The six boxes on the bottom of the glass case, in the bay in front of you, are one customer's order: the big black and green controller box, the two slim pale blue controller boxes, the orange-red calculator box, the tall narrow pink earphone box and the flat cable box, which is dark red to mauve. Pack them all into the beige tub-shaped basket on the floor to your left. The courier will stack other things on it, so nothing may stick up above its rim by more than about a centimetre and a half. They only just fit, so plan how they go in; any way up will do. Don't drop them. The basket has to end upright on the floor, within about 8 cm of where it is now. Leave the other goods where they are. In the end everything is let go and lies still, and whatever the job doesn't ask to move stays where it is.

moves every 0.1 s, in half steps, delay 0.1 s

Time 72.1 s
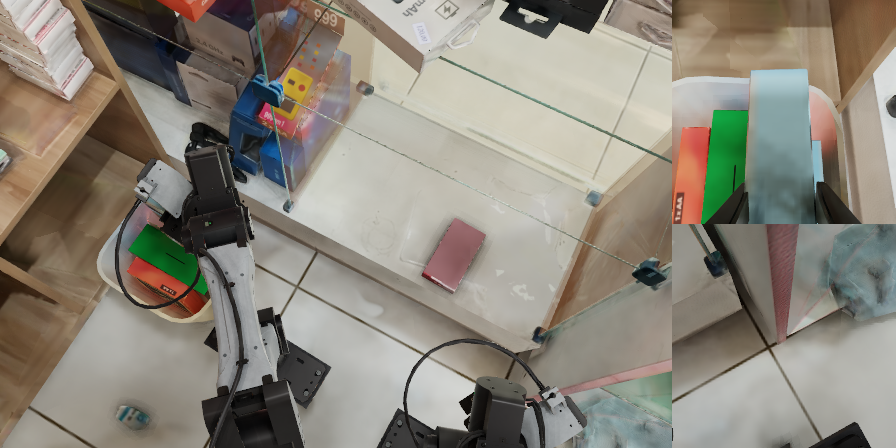C569 R567727259551581531553499415098 L435728340439570538548495587027

hold
L500504500
L503498501
L503492501499502498490
L501486504
L502480506
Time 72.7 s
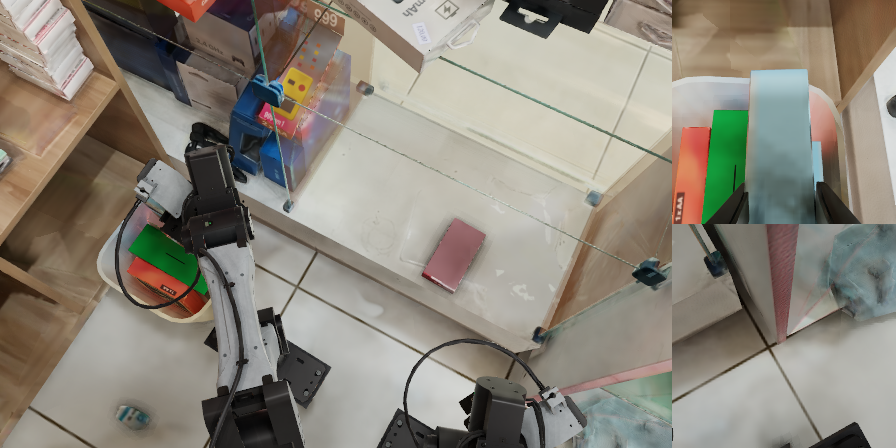C569 R567727259551581531553499415098 L435728340440570537549495587027

L503478501499502496490
L501474497
L499474503501500497490
L500472504
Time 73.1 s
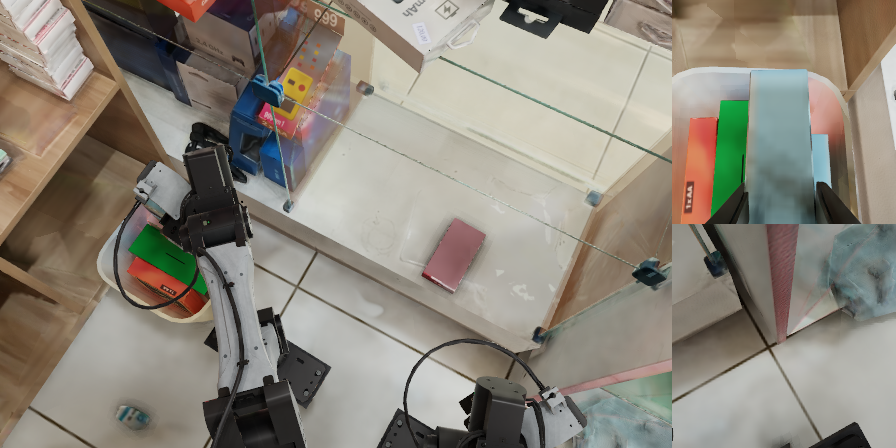C569 R567727259551581531553499415098 L436728338441573535549498587027

L501476504504502500490
L501484502503502501490
L501490504
L501496502502502499490
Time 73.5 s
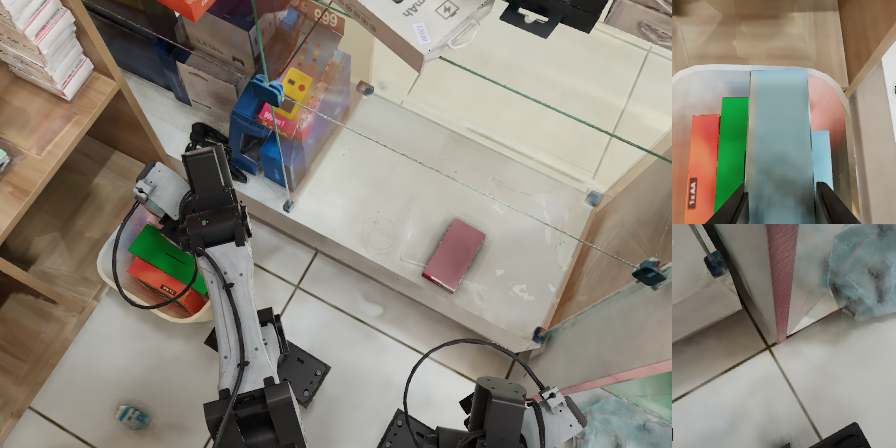C569 R567727259551581531553499415098 L436727338442574535549498587027

L500502500
L500508500500500500490
L502512499
L502510499
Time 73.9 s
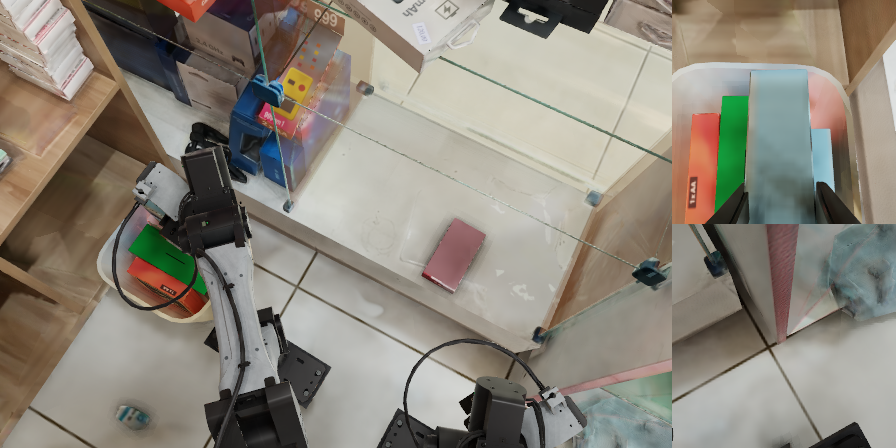C569 R567727259551581531553499415098 L436729338443574534550498587027

L501506502
L500500506
L500498506
L500498504
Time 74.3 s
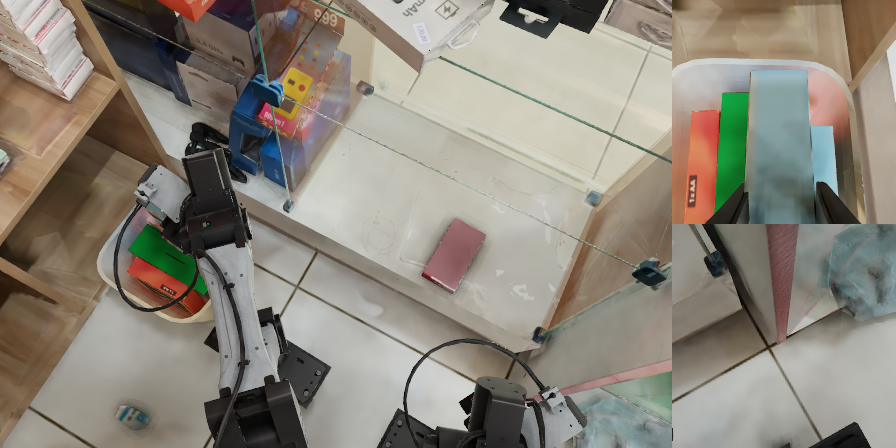C569 R567727259551581531553499415098 L436729338443574534550499587027

L500498504
L500498504
L500498504
hold
hold
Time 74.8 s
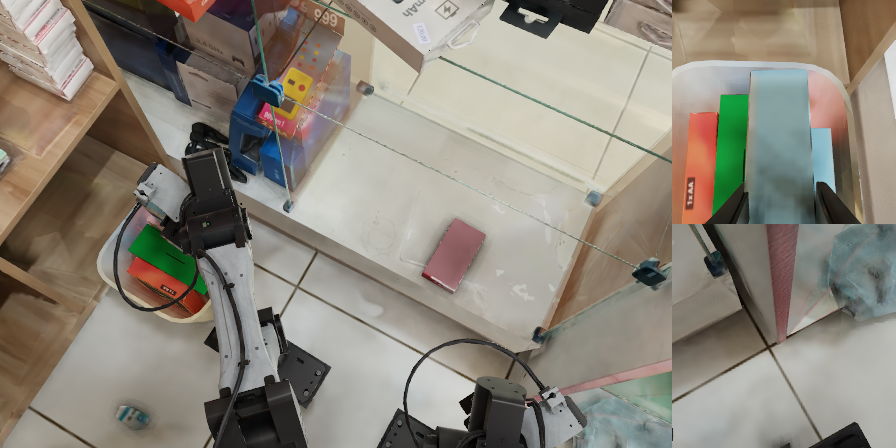C569 R567727259551581531553499415098 L436729338442574535550498587027

hold
L501504504
L503506507
L505508509
L504512505
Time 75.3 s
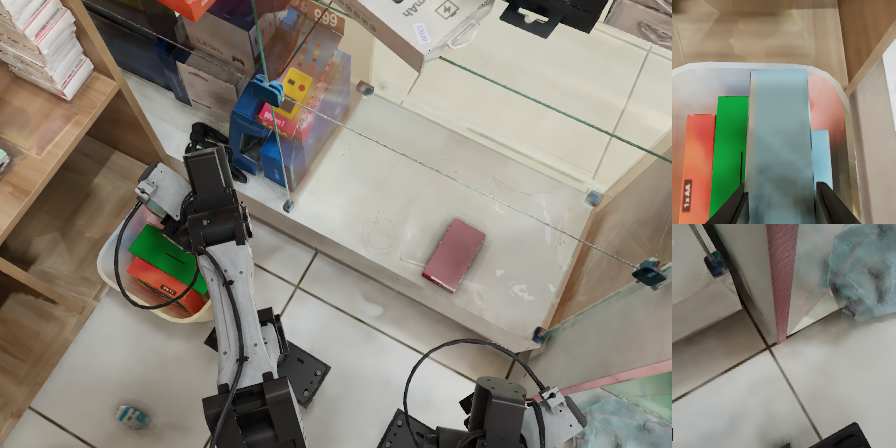C569 R567727259551581531553499415098 L436730339442574535550498587027

L503516501
L501514497
L501514497
L502514499
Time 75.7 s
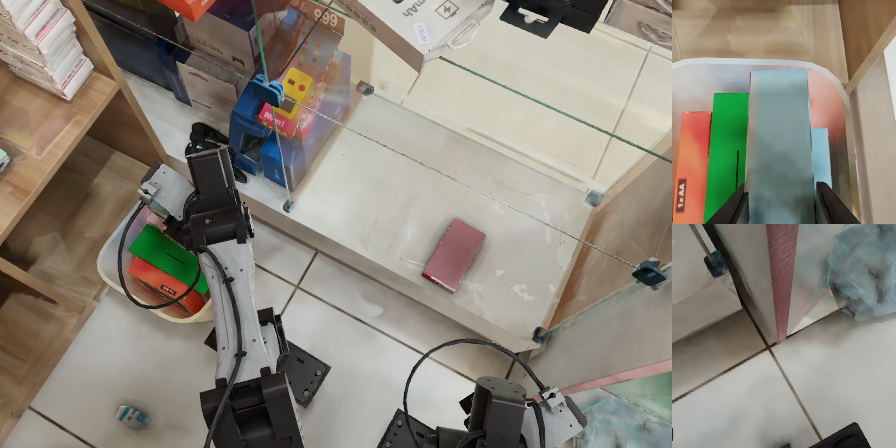C569 R567727259551581531553499415098 L436732339442574534549498587027

L502512499
L502514499
L502516499
L502512499
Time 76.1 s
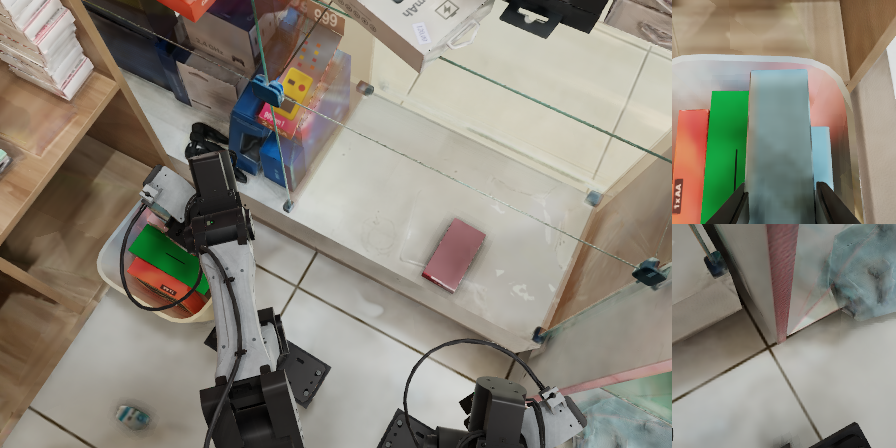C569 R567727259551581531553499415098 L436734340442574535549498587027

L501508497
hold
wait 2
L502516499
L502530499
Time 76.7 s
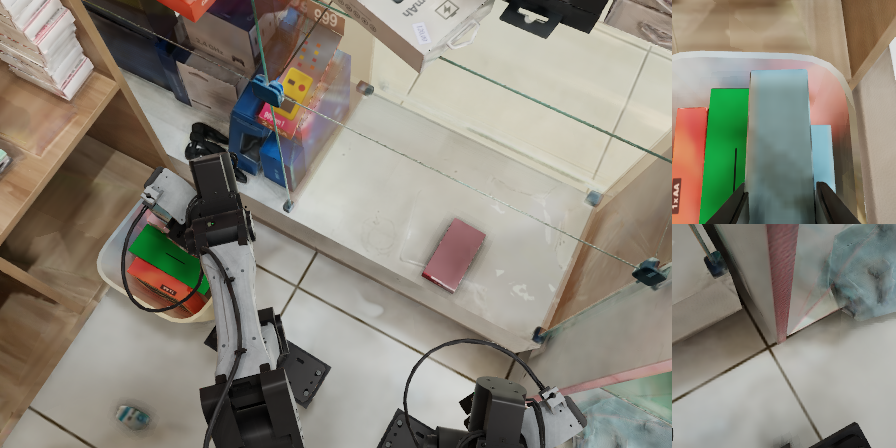C569 R567727259551581531553499415098 L436735340442574535549498587027

L501552497
L501564497
L502580495496500500490
L502588493
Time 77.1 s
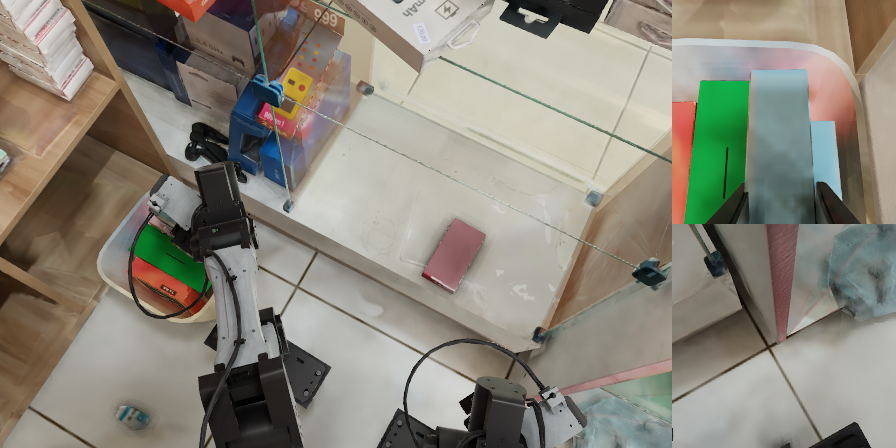C569 R567727259551581531553499415098 L436745340441573535549497587027

L503588490494500500490
L502584489494500500490
L503572490
L503562490
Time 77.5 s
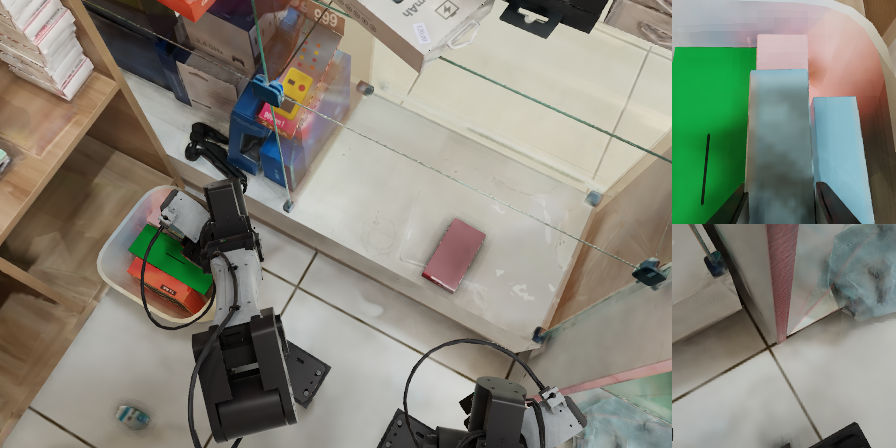C569 R567727259551581531553499415098 L436760340441573535549498587027

L502544493
L502532493
L500518496
L502510495
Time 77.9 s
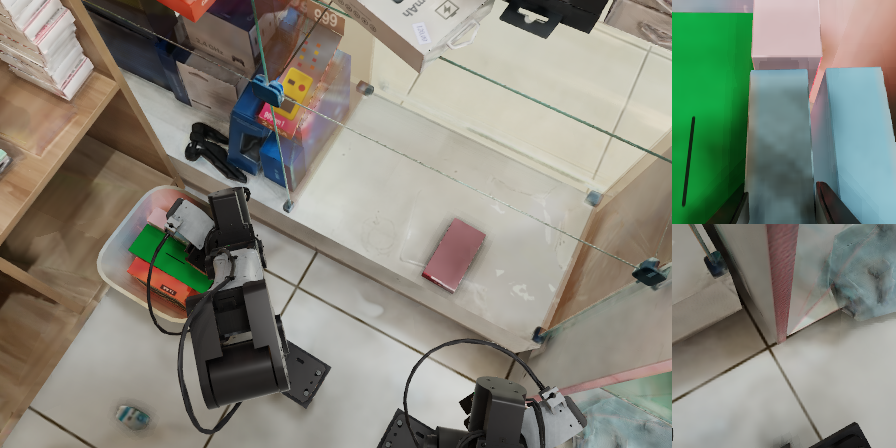C569 R567727259551581531553499415098 L436765339441573534549499587027

L502506495
L502504495
L502504495
L500504496
L500504496
L500504496
L500504496
L500504496
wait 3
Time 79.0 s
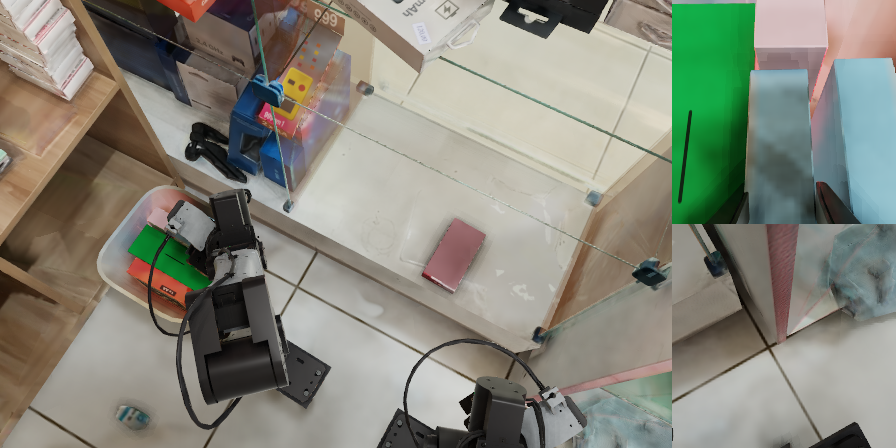C569 R567727259551581531553499415098 L436766339441573534549499587027

hold
L500500500499500498514
L500500500500500500505
hold
hold
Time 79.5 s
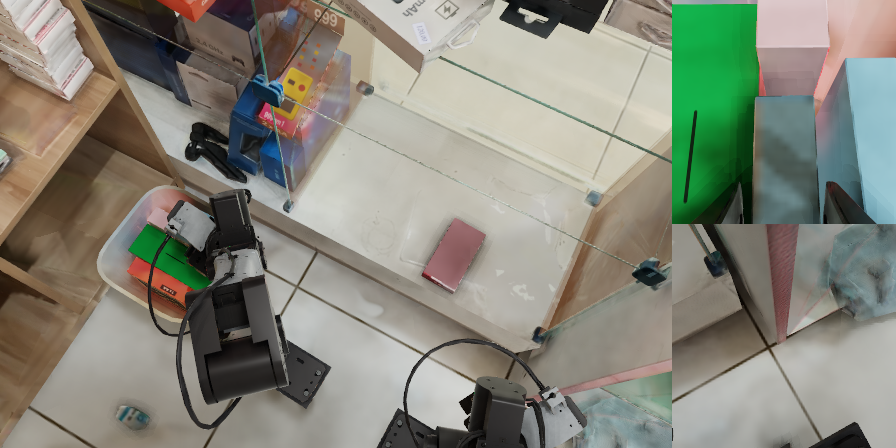C569 R567727259551581531553499415098 L436766339441573533549500587032

hold
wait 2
L499474513506502500500
L495448526511502502500
L496422529513502501500
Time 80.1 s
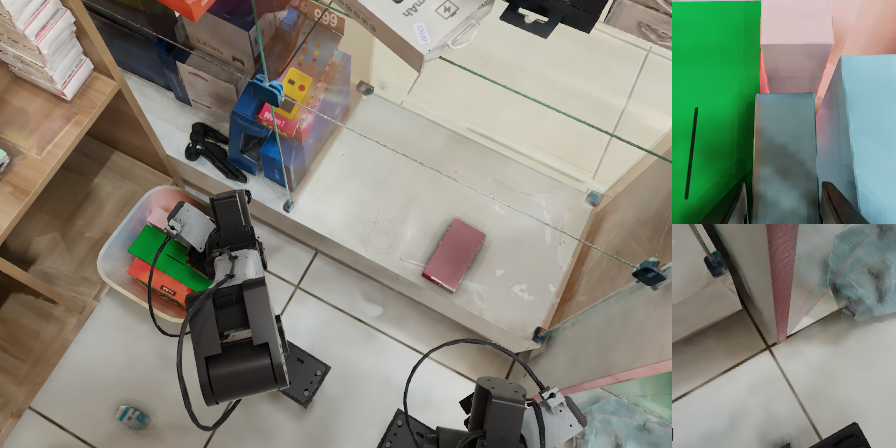C569 R567727259551581531553499415098 L436765338441574533549501587032

L496406529513502501500
L520394525513510500540
L545386524510518498540
L591396526510532492540
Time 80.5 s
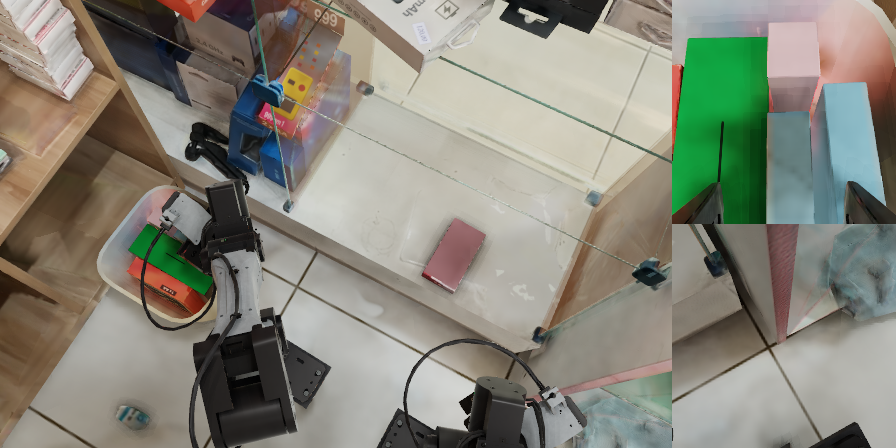C569 R567727259551581531553499415098 L439752337443575534553502585071

L623410526508540488527
L645438516503546484515
L653456509497546482500
L652466496497548480500
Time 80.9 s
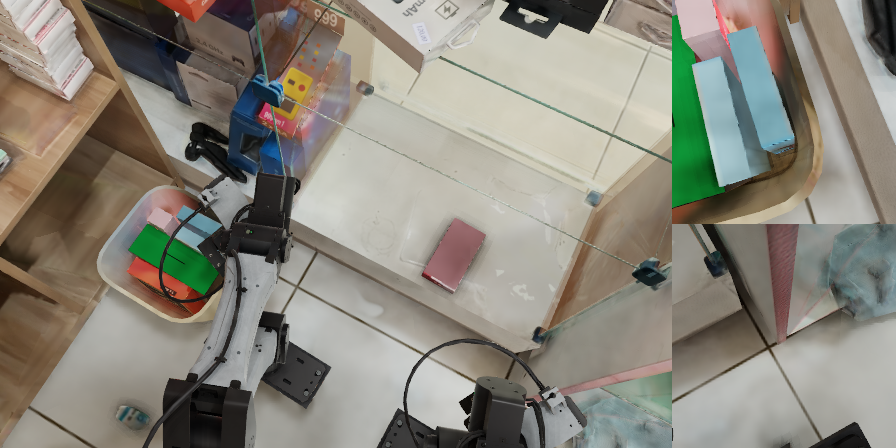C569 R567727259551581531553499415098 L463743338461581544577503564097

L655470487494552479500
L658476477490556478500
L662480471484562480500
L667484467480566482500
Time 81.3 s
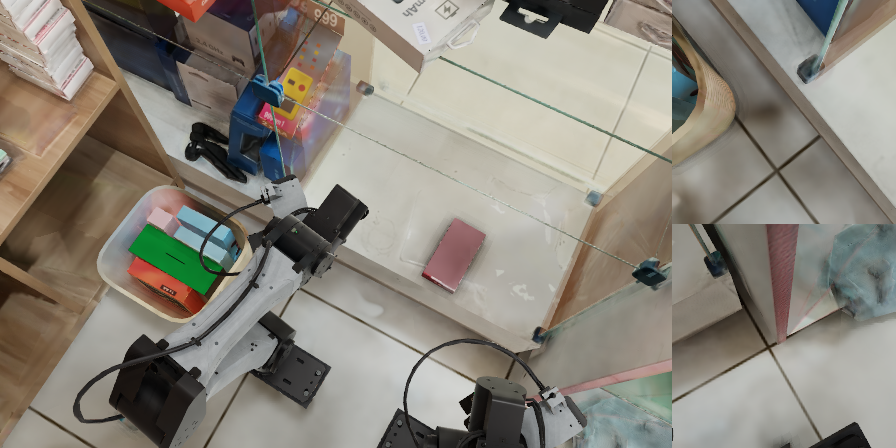C569 R567727259551581531553499415098 L488740335483586548595501532097

L671486466477570485500
L669490462475574490500
L671492461474580493500
L669494462473584497500
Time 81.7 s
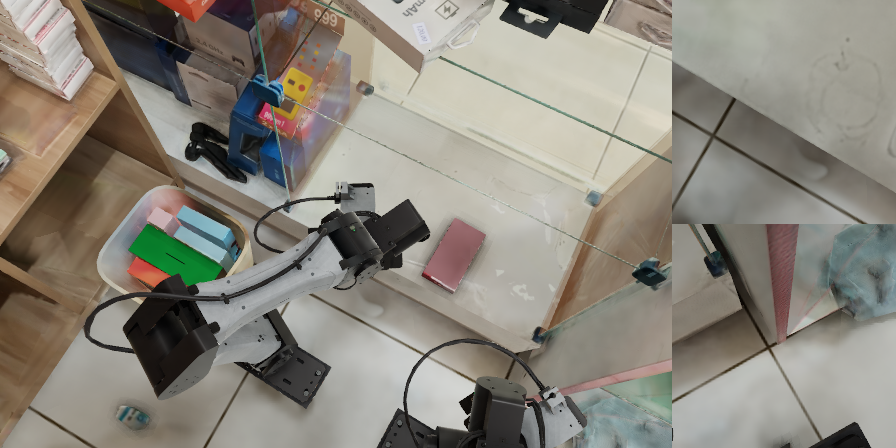C569 R567727259551581531553499415098 L514741330502592539600500495097

L669500462475586501500
L656506467477582502500
L643508470480576503500
L609518478482562504500
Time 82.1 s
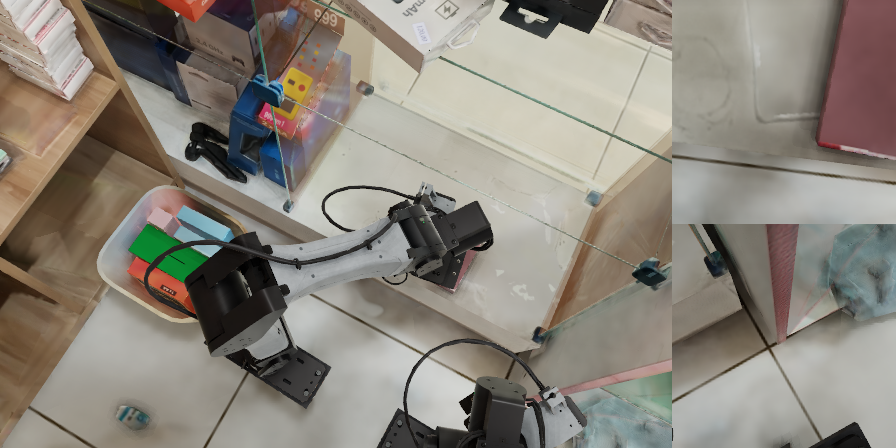C569 R567727259551581531553499415098 L538743326510596525590502457097

L585528483485552506500
L554528495489536504500
L537522503494524500500
L530512506496516495500
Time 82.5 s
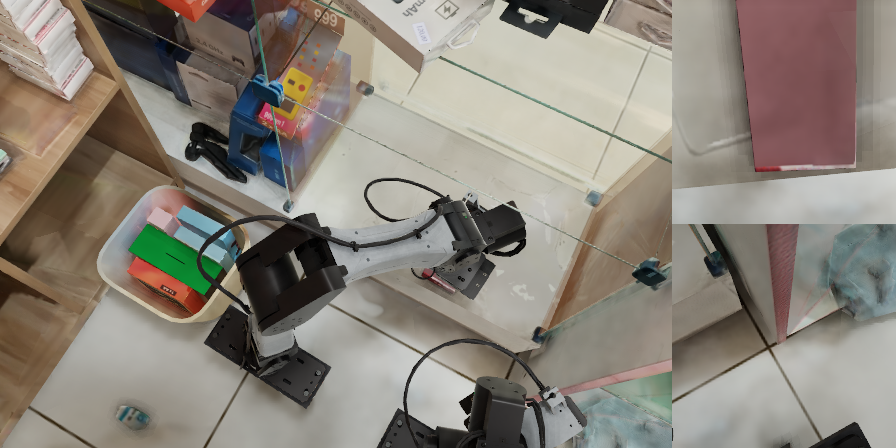C569 R567727259551581531553499415098 L546750325508598517581504441097

L530506506498510494500
L524502502496508495500
L520498501496506495500
L520492503498506494500
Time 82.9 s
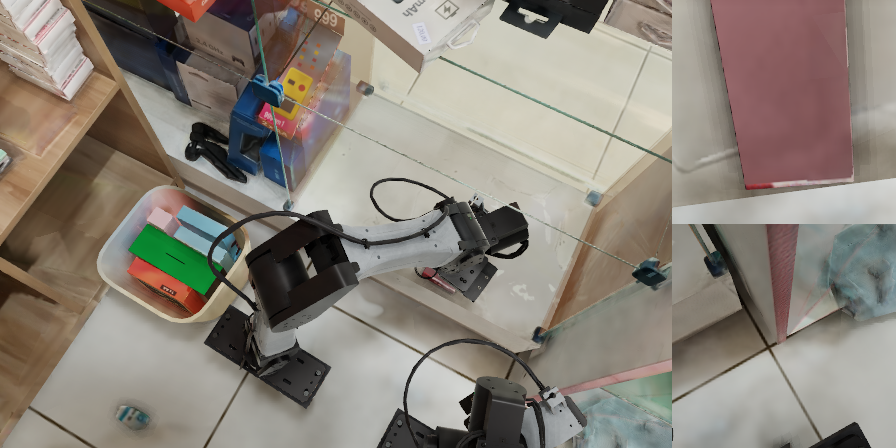C569 R567727259551581531553499415098 L548752325508598516579504439097

L520490503498504494500
L520490503498504494500
L520490503498504494500
L513494501498504494500
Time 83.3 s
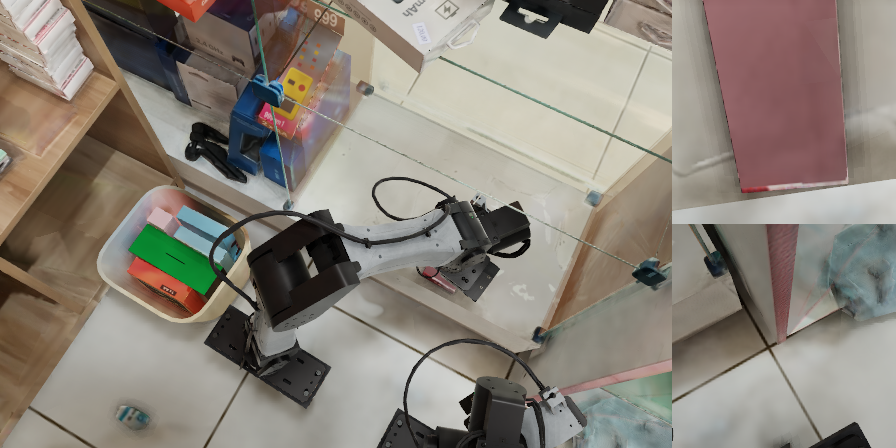C569 R567727259551581531553499415098 L549751325510598516578502438097

L507498502
hold
hold
hold
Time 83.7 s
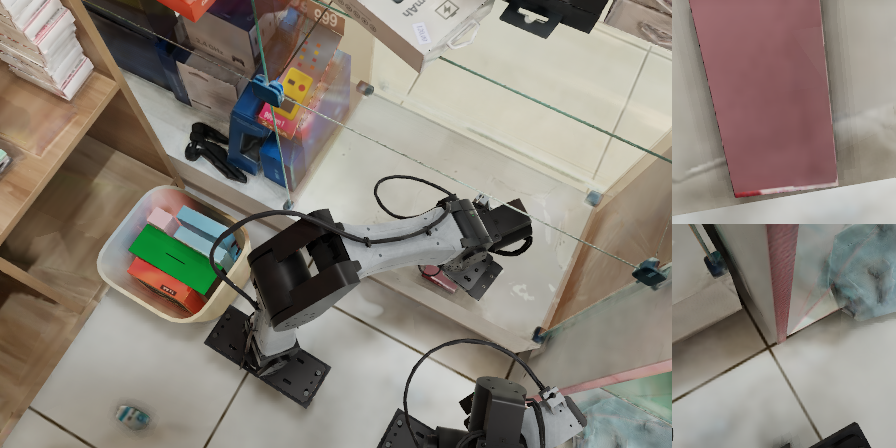C569 R567727259551581531553499415098 L550751325511598515577501437097

hold
L506510511499494503500
L510522520497490503500
L513542529493484505500
L515554535491480505500
